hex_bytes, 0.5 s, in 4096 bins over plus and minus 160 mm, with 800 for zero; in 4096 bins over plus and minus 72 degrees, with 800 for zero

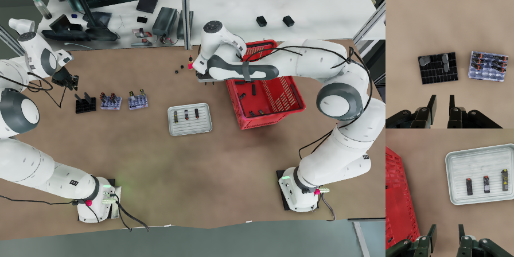R 74 896 657, 1 100 3, -100 2 -4, 36. L -661 953 667, 0 100 0, 100 0 7, 22. Camera 1166, -1 91 41, 100 1 0

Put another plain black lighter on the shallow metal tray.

5E22397238077DC83B954800800800800800800C0B
